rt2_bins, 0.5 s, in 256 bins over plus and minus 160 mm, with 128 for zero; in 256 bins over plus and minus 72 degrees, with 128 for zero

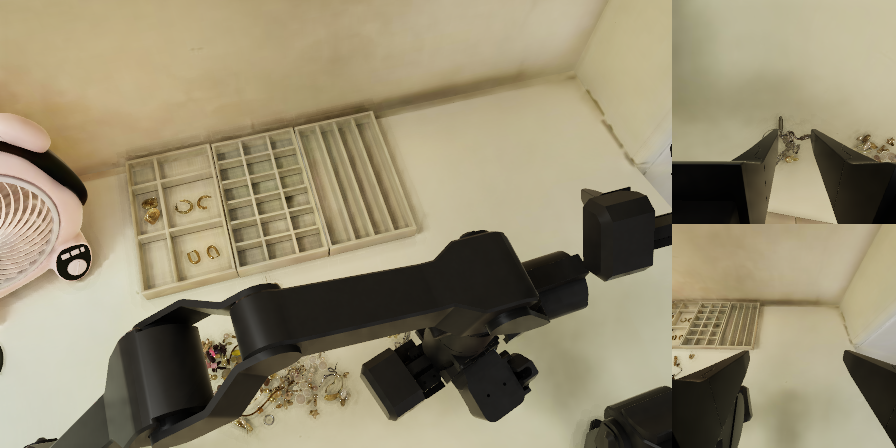R 191 -268 289, 76 15 -64, 20 -98 0, 86. L 109 -111 57, 0 3 -100, -48 88 2, 27. Camera -60 16 721, 48 -4 -88, -8 -100 0

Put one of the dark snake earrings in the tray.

0 128 128 128 128 128 128 0 178 222 132 128 128 170 184
